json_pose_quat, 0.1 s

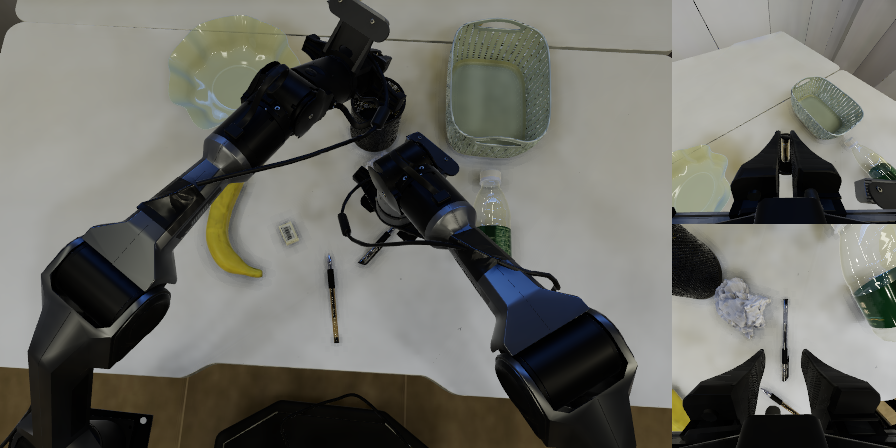R 365 -68 69, 10 -5 -99, -58 -81 -2, 42. L 532 -16 208, 66 -42 -62, -53 -85 2, 9. Camera 104 -9 863, 29 3 -96, 12 -99 0
{"right": {"position": [0.365, -0.068, 0.069], "rotation": [0.009, 0.950, -0.307, 0.058], "gripper": 0.042}, "left": {"position": [0.532, -0.016, 0.208], "rotation": [0.127, 0.867, -0.243, 0.417], "gripper": 0.009}}

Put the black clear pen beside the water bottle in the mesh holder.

{"right": {"position": [0.368, -0.071, 0.066], "rotation": [0.013, 0.949, -0.312, 0.054]}, "left": {"position": [0.530, -0.018, 0.209], "rotation": [0.132, 0.866, -0.241, 0.417], "gripper": 0.000}}
